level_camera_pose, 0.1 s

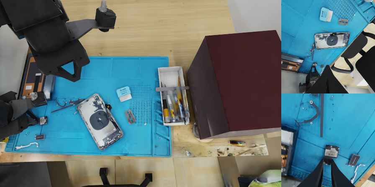R -316 442 82, 9 99 4, 39 0 -92, 13. L -141 288 140, 0 98 -22, 55 -18 -81, 0. Camera 459, -4 94 34, 100 4 0
R421610271509599504539500408013 L465572285500598478555482419000

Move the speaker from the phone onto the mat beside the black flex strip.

R421611271509599504539500408027 L466570283501597477554480418000
